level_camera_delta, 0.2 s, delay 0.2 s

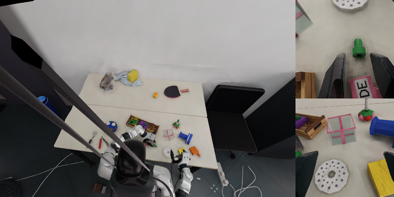R 230 926 283, -13 31 94, 98 17 8, 83. L 72 994 352, 64 67 -38, -51 0 -86, 32. Camera 1012, 2 79 62, 100 -3 0

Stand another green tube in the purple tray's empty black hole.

R500500500 L500506497499500500493
